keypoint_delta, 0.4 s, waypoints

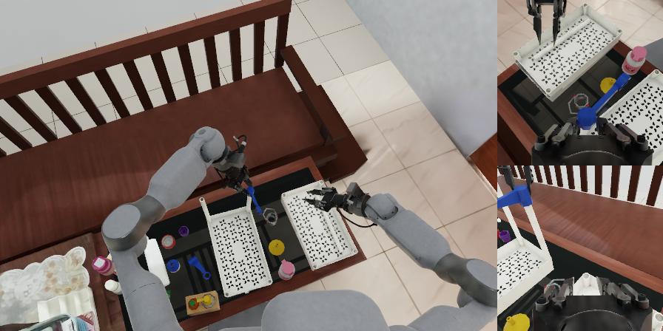R 207 1259 493, -70 60 38, 52 7 85, 34. L -9 1195 486, 41 90 -17, -39 1 -92, 26. Camera 1461, -1 90 44, 100 1 0

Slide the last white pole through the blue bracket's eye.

R539525394540534532574536514 L499498499511500525491500478
